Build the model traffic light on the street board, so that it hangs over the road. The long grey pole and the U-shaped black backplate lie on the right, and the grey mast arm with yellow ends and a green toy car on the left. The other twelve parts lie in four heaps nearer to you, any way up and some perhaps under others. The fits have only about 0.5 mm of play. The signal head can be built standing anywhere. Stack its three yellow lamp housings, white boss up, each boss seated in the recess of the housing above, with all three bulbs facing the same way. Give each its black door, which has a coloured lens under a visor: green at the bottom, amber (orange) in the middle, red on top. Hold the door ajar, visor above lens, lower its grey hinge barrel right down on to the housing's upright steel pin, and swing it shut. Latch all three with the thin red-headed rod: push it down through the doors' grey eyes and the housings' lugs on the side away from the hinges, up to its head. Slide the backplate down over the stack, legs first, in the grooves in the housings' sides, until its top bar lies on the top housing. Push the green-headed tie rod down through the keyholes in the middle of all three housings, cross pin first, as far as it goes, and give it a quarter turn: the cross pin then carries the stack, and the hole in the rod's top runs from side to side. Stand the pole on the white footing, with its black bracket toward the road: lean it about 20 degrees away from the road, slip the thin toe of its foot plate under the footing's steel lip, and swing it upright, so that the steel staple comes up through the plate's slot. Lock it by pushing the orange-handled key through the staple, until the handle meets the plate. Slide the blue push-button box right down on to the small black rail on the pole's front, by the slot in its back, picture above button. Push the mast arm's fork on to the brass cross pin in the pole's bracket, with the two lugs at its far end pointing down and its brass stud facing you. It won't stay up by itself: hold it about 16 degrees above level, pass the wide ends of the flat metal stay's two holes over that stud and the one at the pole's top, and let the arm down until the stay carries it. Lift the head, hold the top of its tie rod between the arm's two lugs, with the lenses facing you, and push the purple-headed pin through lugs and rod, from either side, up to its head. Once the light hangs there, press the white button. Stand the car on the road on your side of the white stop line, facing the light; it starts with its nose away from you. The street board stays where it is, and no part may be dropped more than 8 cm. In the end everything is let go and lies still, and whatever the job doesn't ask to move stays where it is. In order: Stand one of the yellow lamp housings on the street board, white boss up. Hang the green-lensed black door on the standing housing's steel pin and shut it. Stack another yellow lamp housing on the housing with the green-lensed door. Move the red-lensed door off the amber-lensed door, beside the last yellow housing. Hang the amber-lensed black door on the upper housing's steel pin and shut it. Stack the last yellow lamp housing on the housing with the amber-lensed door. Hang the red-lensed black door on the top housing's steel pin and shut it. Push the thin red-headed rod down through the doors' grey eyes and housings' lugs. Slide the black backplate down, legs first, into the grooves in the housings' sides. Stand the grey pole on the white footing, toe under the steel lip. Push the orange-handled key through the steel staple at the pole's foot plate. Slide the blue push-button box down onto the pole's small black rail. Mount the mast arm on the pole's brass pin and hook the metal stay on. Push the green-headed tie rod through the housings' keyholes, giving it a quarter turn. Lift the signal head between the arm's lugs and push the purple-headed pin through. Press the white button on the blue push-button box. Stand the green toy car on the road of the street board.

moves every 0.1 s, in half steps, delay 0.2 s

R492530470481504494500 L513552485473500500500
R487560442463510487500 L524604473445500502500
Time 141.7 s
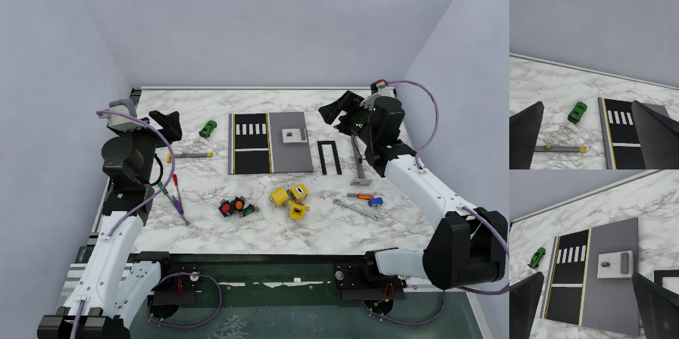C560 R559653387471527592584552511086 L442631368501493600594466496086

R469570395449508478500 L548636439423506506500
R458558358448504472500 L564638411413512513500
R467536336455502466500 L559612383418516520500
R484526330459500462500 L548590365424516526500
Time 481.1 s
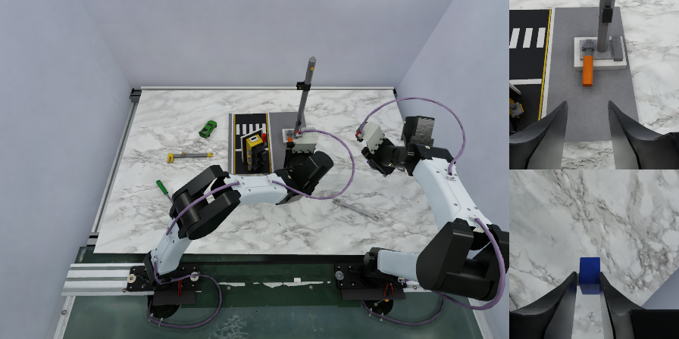C560 R595680363475572565571468563020 L536683375499527596600496502038

R476474578557504563490
R479488566547498551490
R482498553541494542490
R481498543536492533490
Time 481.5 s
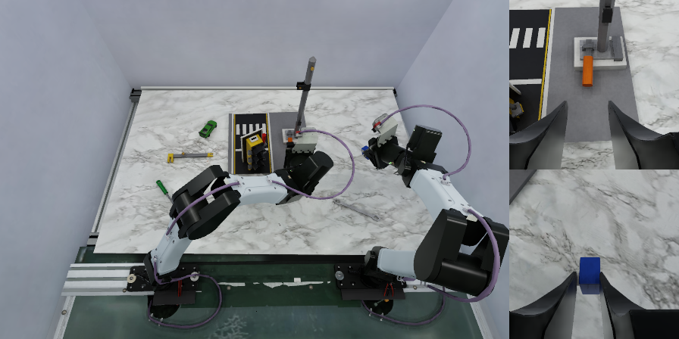C560 R593682373464547580585481549020 L536683375499527596600496502038

R483496537534492528490
R484494530532492525490
R484496528528490522490
R487500520525490519490
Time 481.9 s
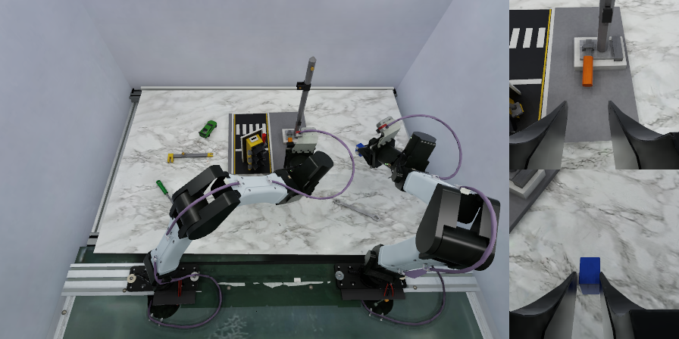C560 R592687378458535584588491547020 L536683375499527596600496502038

R487502515521492516490
R488502508520492513490
R487502506516492510490
R488500503515492508490
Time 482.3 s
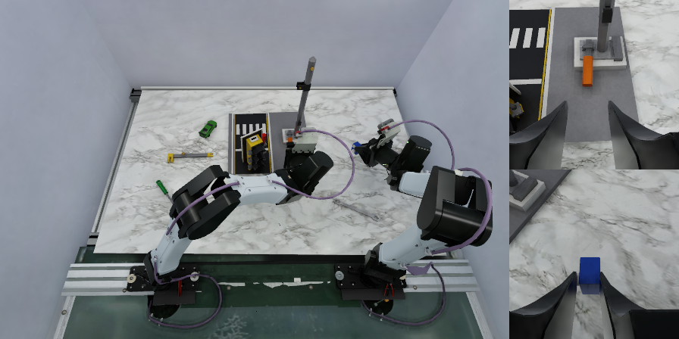C560 R591691382454527585588498548020 L536683375499527596600496502038

R489498501514492506490
R491496500516492506490
R491496500515492504490
R493498499515494504490
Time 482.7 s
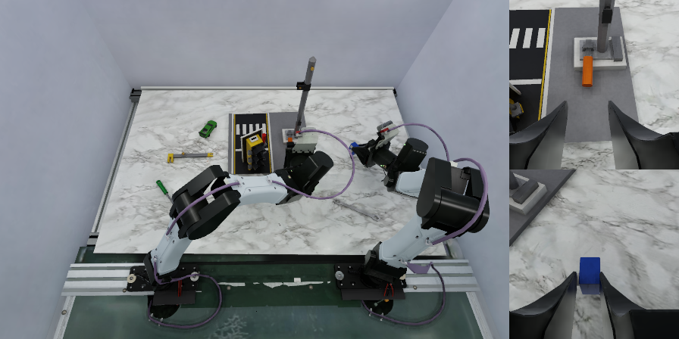C560 R591694383452524585587501549020 L536683375499527596600495502038

R493498499514494502490
R494502496514494502490
R494506496513494500490
R494514492509494500490
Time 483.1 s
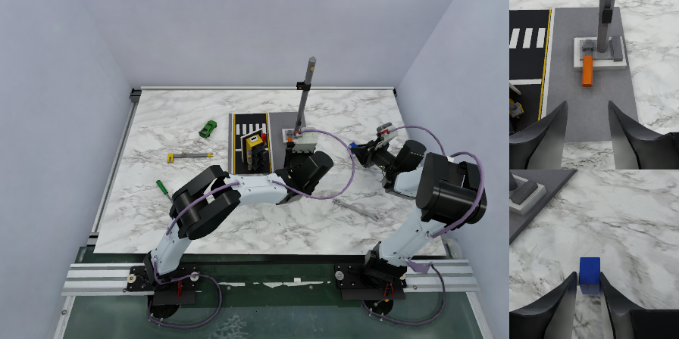C560 R591696384451521585587502550020 L536683375499527596600495502038

R492520488506496499490
R491512486506496499490
R494502487508496498490
R494494487508496498490
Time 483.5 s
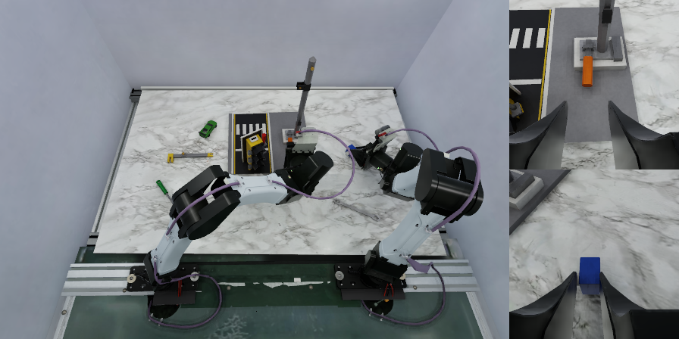C560 R591701385451522584587504550020 L536683375499527596600495502038

R493490490511496499490
R493490490511496499490
R495490489510496497490
R495492489508496498490
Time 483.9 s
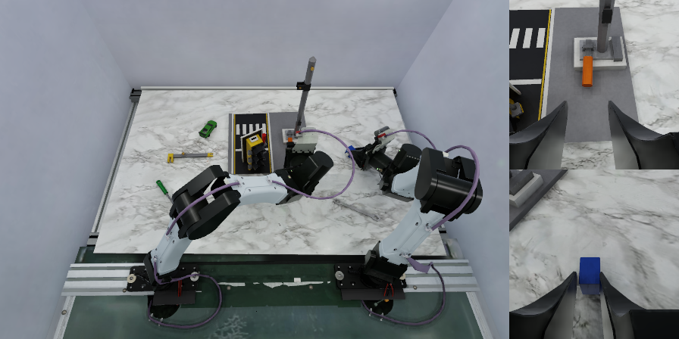C560 R590701384451521584587503550020 L536683375499527596600495502038

R497490495506496499490
R497490499506498499490
R498492501
hold
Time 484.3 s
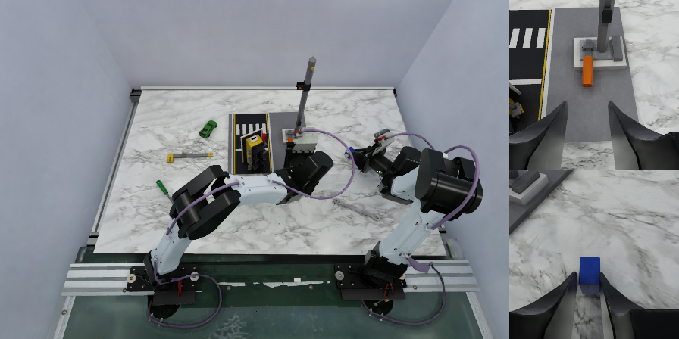C560 R590700383449519584586502551020 L536683375499527596600495502038

hold
hold
hold
R500508500
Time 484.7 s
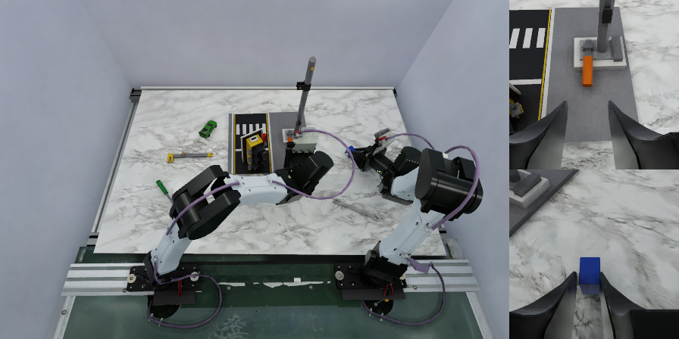C560 R590700383449518584586501552020 L536683375499527596600495502038

R500514500
R500518500
R500516500
R500512500
R500506500
R500504500
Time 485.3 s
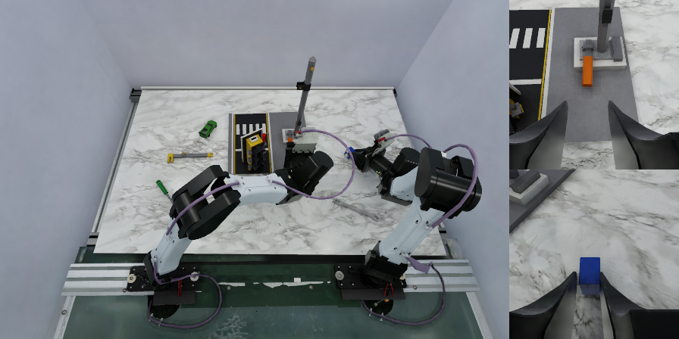C560 R590701383449518584586502552020 L536683375499527596600495502038

R500506500
R500506500
R500506500
R500504500
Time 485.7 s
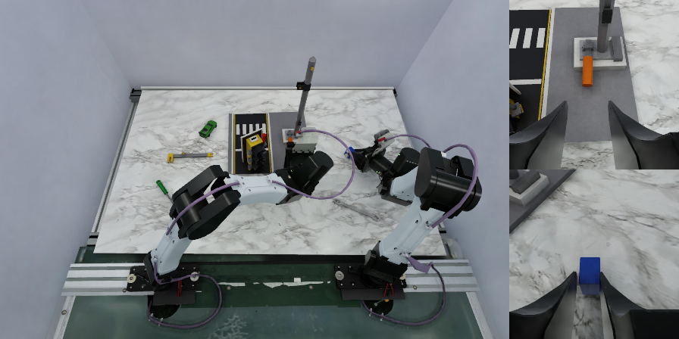C560 R590701383449518584586501552020 L536683375499527596600495502038

hold
hold
hold
R500500500500500500524 L499472503502500495540
R500498500500500500524 L497442508505498488540
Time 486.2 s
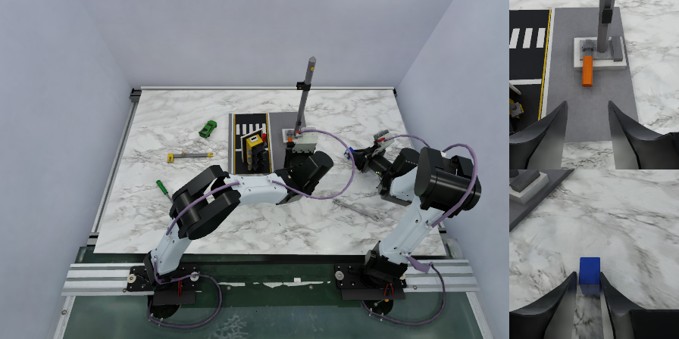C560 R590702383449518584586502552020 L536683375499527596600495502038

R500498500500500500522 L486390513512496479536
R500496500 L477342518518494469510
R500494500 L457306521522492463506
R500492500 L439294525523490460500
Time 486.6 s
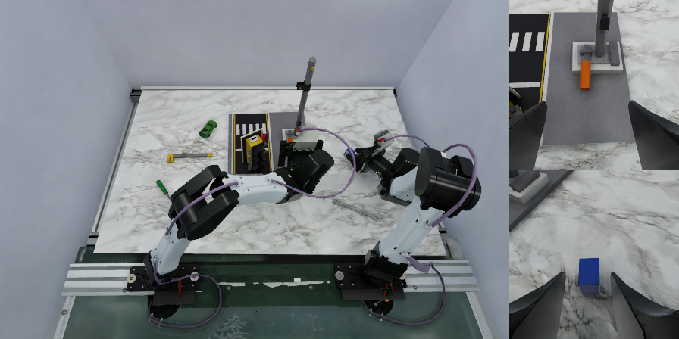C560 R590702383449518584586502552042 L537676375501524597600490502085

R507500468489498505500 L420306523522488463500
R512506438478496510500 L412326520521486465500
R528498415460512519500 L399350516519486471500
R539480415447526524500 L389364514518484473500
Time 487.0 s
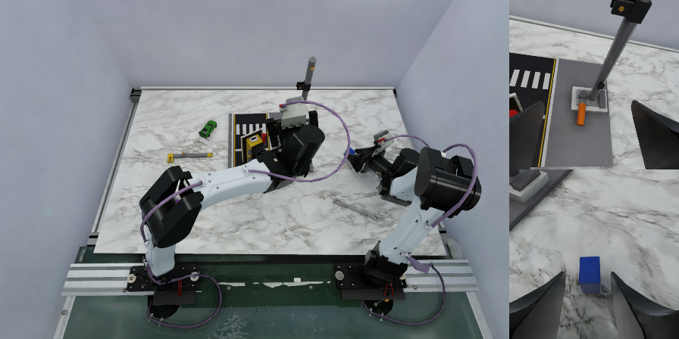C560 R590703380449521583586506551042 L527645379498511599595470505085

R528466438436542524506 L368392517515480480500
R516470455425556525506 L350420520511476486500
R507478468417570525505 L352502530498472501500
R505474478417576521500 L362570541487470515500
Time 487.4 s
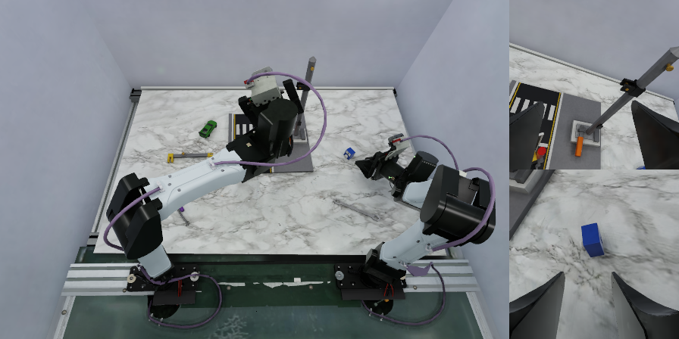C560 R596696370460535585591524533048 L508623382489502599589455511085

R509464482423584511500 L403636543475476526500
R517458481428590502500 L433672541467482532500
R523456482437598493500 L466664530467488529500
R527452482446602484500 L482656522469492528500
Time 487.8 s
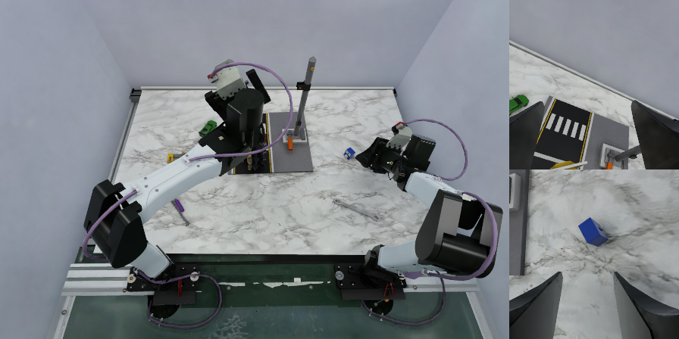C560 R594690371483560578593535493048 L489631388474506596588461526085

R527454487460604473500 L487610511478496519500
R528460493472604465500 L488570503486498511500
R524476504487602455500 L487540500490498507500
R522486509499600447500 L489530501494498505500
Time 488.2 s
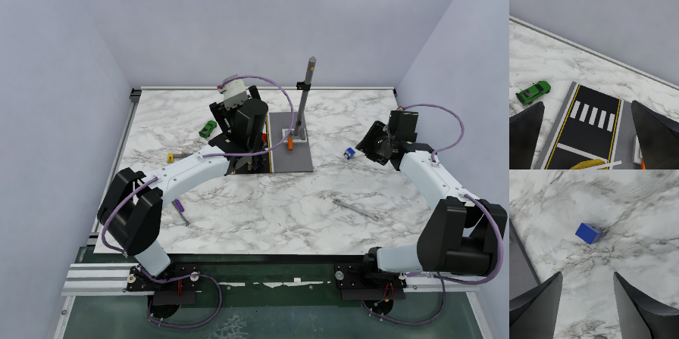C560 R591682374517575564584524451048 L489647391471513595591473532085

R515496517519592439500 L489530501494498505500
R507496528536582432500 L489530501494498505500
R497512526546566431500 L489530501494500505500
R487520528552552433500 L493526499494500505500
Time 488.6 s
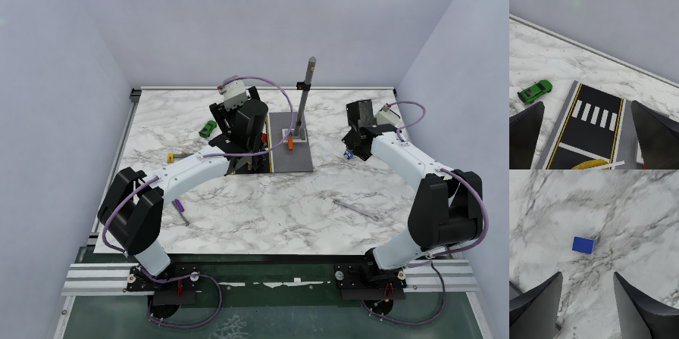C560 R587687378554567550563506423048 L488647391470513595591473532085

R487538515536530442500 L497518499
R487554502518512454500 L503508501
R500526496510506466500 L502504499
R510500493508506476500 L502504499
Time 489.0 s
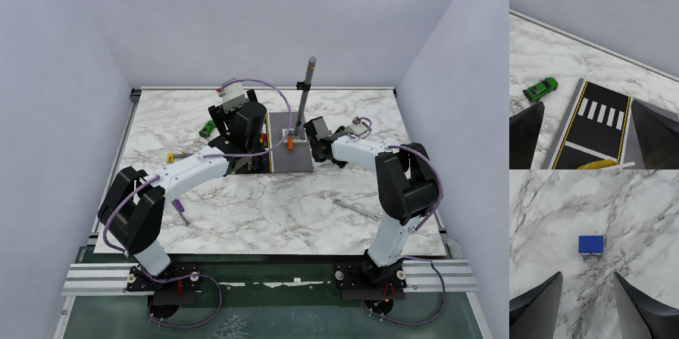C560 R581700381575546548553501415048 L487650391469515594591476533085

R515478495508506480500
R516472497507506483500
R513476496505504482500
R513476494503504483500
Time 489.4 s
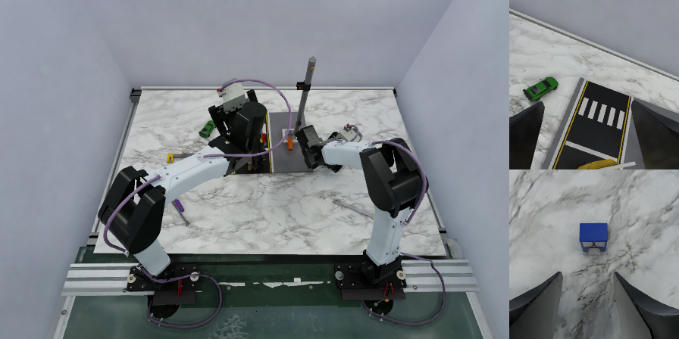C560 R580703381577542548553501415048 L487650391469515594591476533085

R513478494501502484500
R510484493500502487500
R507488497498502492500
R505492496
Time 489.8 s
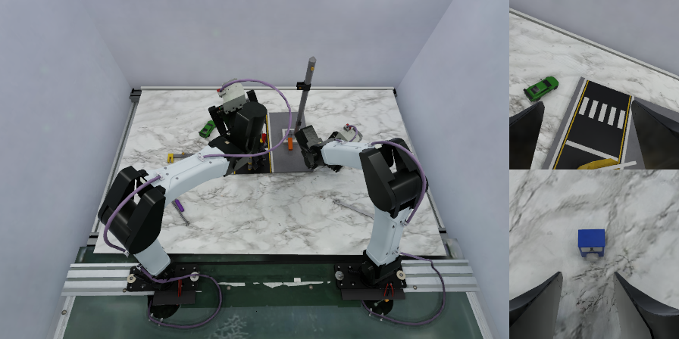C560 R582701380579537548552500414048 L487651391470515594591476533085

R502496499
R497498504
R496498506
R496498506
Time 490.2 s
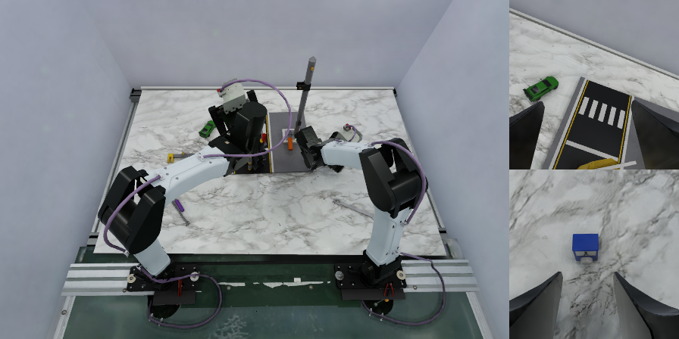C560 R583700379581536547551497414048 L487651391470515594591476533085

R495498507
R496498506
R497500504
hold
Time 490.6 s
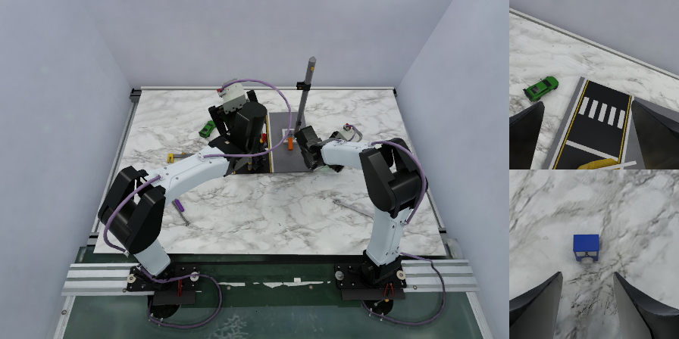C560 R582700380581535547551499414048 L487651391470515594591476533085

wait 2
R506510517503496501500
R512516534505494502500
R528528540503492501500
R543542530497494499500
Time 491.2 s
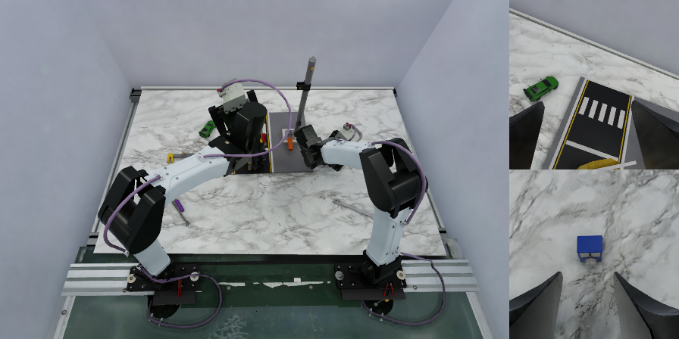C560 R581699382580535549552502415048 L487651391470515594591476533085

R557552512490498498500
R555550502488500497500
R532538498488498499500
R518528496491496500500
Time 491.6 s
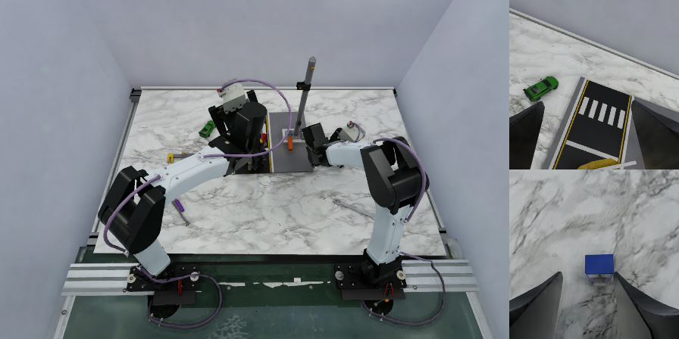C560 R588703386581533549551502414048 L487651391470515594591476533085

R508524494492496502500
R507524492492496502500
R508524489490496503500
R508524489490496503500
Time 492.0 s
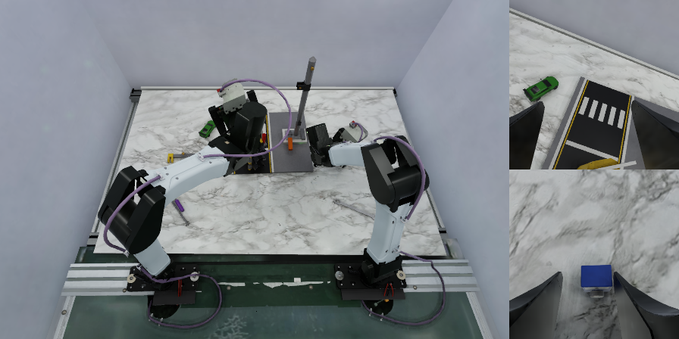C560 R589703387581533549551501414048 L487651391470515594591476533085

R508522489492498502460
R506514495496498500460
R502506499498498501462
R499506498497500499473
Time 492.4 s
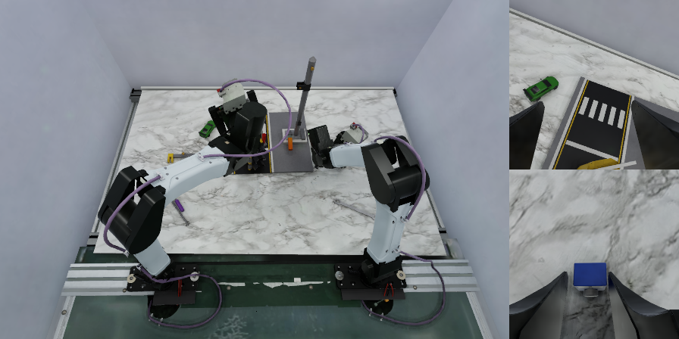C560 R590706386580535549552499415028 L487651391470515594591476533085

R499504498498500501472
R501506497498500501472
R500480496
R500456496
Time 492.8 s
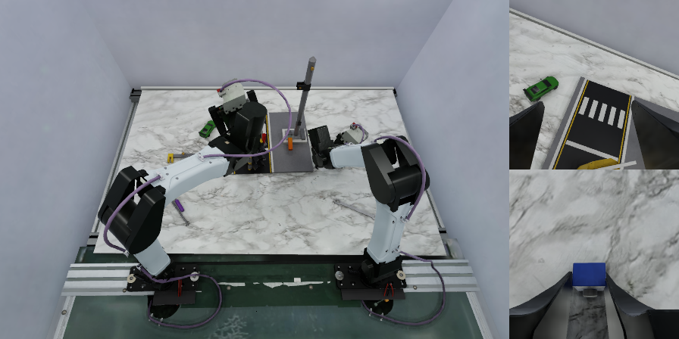C560 R590706386580535549553499415028 L487651391470515594591476533085

R500432496
R499406498
R497408508
R497416517512502503490
R497434517514502502490
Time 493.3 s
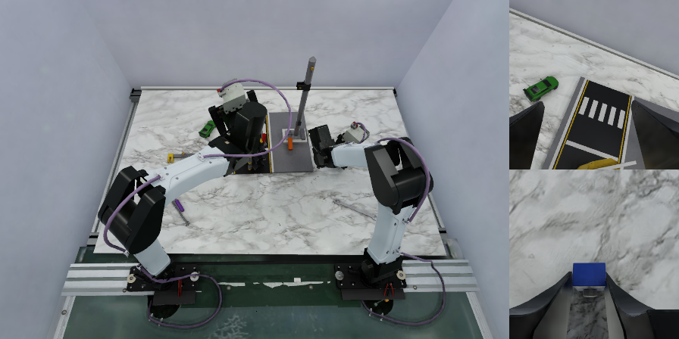C560 R591702383580538547554493416028 L487651391470515594591476533085

R498448514512502501490
R498448514514502502490
R497448517514502502490
R497450517514502502490
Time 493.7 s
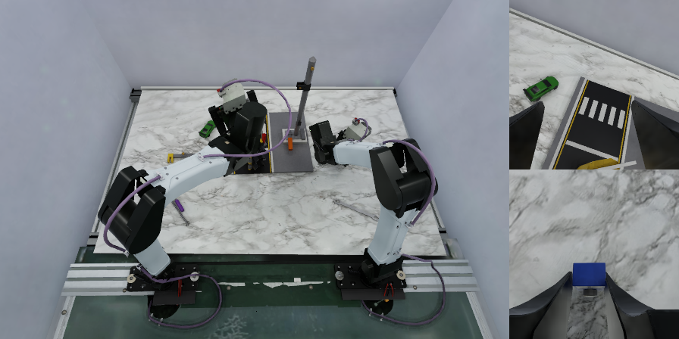C560 R591701383580538547554492416028 L487651391470515594591476533085

R499458516513502500490
R499478507508502498490
R502496499
R504502498
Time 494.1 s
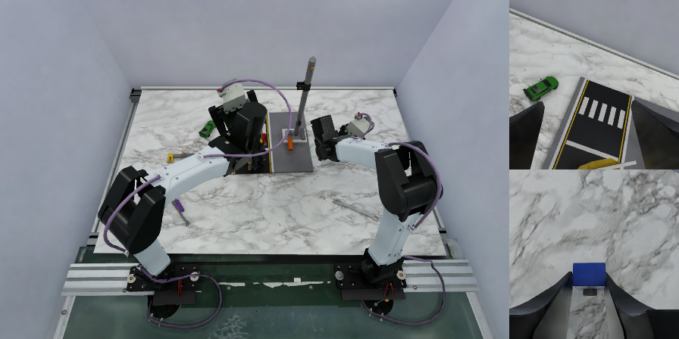C560 R590694386579537549554499416028 L487651391470515594591476533085

R504502498
R504502498
R502504499
R502504499
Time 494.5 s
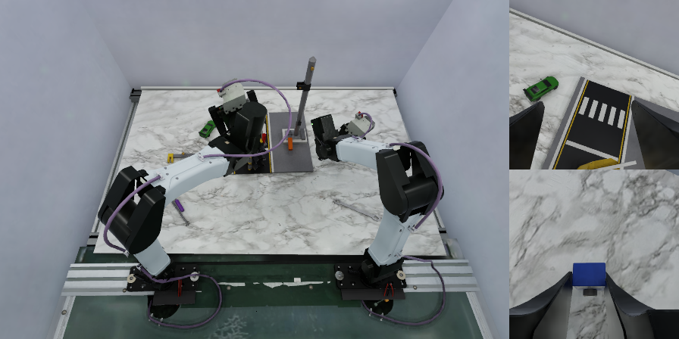C560 R590694386579536549553498415028 L487651391470515594591476533085

R500506500
R500506500
R499508498
R499508498
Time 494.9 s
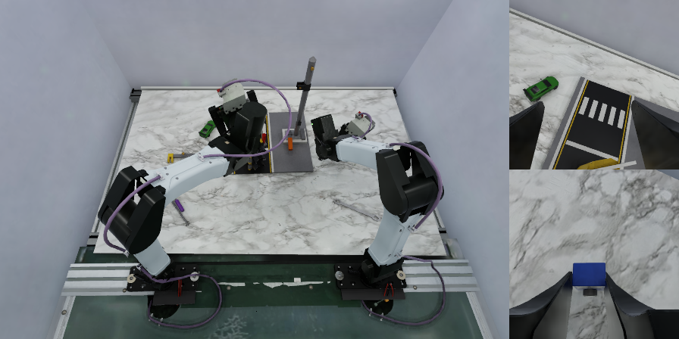C560 R590693386580535549553498415028 L487651391470515594591476533085

R499508498
R501508497
R501508497
R472496502487482504490 L549494527506528479500
R444484505476464510490 L600490554511554459500
R400456518476438514490 L634482579519580442500
